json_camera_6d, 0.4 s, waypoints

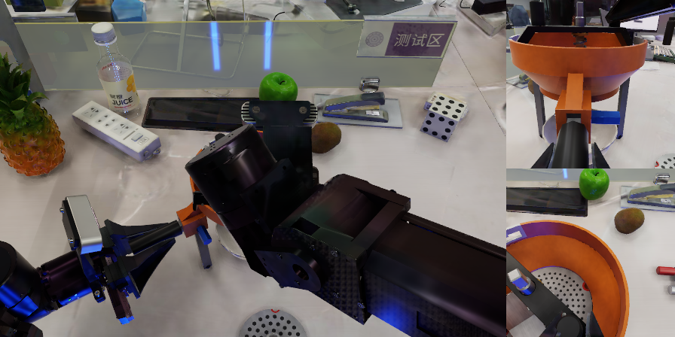R 27 15 508, 4 -24 97, 100 3 -3, 14. L -117 88 552, 87 -39 29, 48 67 -56, 20. Camera 604, 0 -65 -76
{"right": {"position": [0.027, 0.015, 0.508], "rotation": [0.017, -0.970, -0.242, 0.999, 0.026, -0.033], "gripper": 0.014}, "left": {"position": [-0.117, 0.088, 0.552], "rotation": [-0.029, -0.632, -0.774, 0.484, 0.668, -0.564], "gripper": 0.020}}

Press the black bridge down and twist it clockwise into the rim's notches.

{"right": {"position": [0.024, 0.019, 0.511], "rotation": [0.028, -0.973, -0.228, 0.999, 0.037, -0.035], "gripper": 0.000}, "left": {"position": [-0.116, 0.088, 0.552], "rotation": [-0.029, -0.632, -0.774, 0.481, 0.670, -0.565], "gripper": 0.000}}
